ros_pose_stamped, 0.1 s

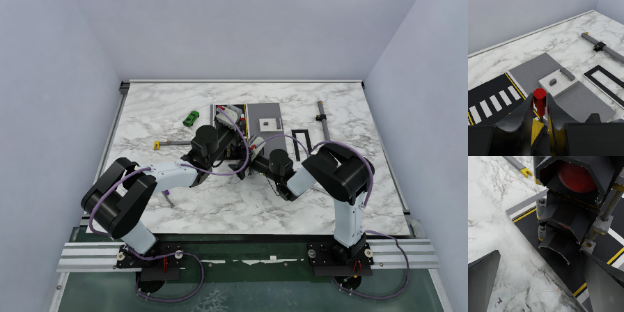R 337 19 46, 60 78 -15, 80 -61 3, 85. L 391 9 195, 82 -57 2, -57 -82 1, 13. Camera -108 40 840, 49 -1 -87, -1 -100 0
right_pose: {position: {x: 0.3373, y: 0.0193, z: 0.0456}, orientation: {x: -0.676, y: -0.344, z: -0.588, w: 0.281}}
right_gripper: {position: 0.0852}
left_pose: {position: {x: 0.3906, y: 0.0089, z: 0.1950}, orientation: {x: 0.671, y: -0.205, z: 0.680, w: 0.215}}
left_gripper: {position: 0.0128}

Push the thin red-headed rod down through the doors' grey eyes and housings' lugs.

right_pose: {position: {x: 0.3378, y: 0.0188, z: 0.0453}, orientation: {x: -0.680, y: -0.337, z: -0.587, w: 0.282}}
right_gripper: {position: 0.0860}
left_pose: {position: {x: 0.3906, y: 0.0088, z: 0.1871}, orientation: {x: 0.670, y: -0.208, z: 0.679, w: 0.217}}
left_gripper: {position: 0.0000}
